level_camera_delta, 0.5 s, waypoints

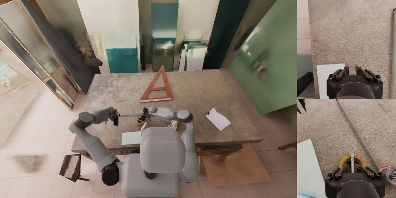R -108 1241 675, -48 86 16, 33 0 94, 24. L -351 1201 579, 0 100 0, -2 0 100, 21. Camera 1337, -1 79 62, 100 1 0

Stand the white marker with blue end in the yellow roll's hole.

R553415487500500499501 L499500500500500500500
